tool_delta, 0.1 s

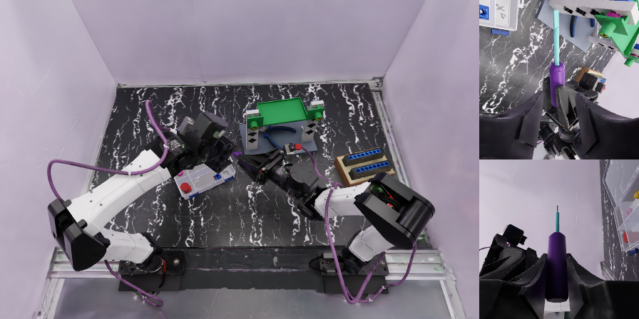R -7 742 442, -73 -1 68, -9 99 -8, 22. L -41 702 436, 27 76 59, 55 -63 55, 40. Camera 939, -2 86 51, 100 2 0

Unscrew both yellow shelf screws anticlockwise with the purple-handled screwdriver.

R515501484497525495478 L488529485488497525501
